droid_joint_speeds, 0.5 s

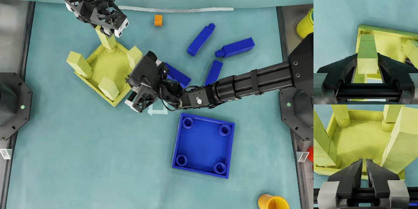R joints 2 32 18 69 -30 -46, 83 80 39, 45 70 -55, 84 -54 0, 4. L joints 32 8 16 0 66 -28, 196 147 119, -1 0 -100, -50 -86 0, 30. Camera -131 7 668, 21 -1 -98, 0 -100 1

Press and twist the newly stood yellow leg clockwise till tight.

[0.00, 0.00, 0.00, 0.00, 0.00, 0.00, 0.93, 0.00, 0.00, 0.01, -0.01, -0.02, 0.82, 0.71]
